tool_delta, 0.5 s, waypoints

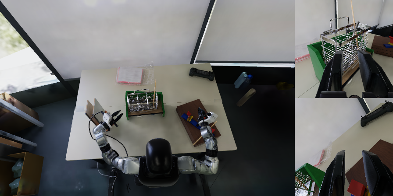R 328 964 447, 0 16 99, 78 62 -10, 21. L -185 927 411, 71 1 70, 70 -2 -71, 21. Camera 1175, -2 87 49, 100 2 0

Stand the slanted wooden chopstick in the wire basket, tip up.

R518598477476469517501 L500500500500500500501
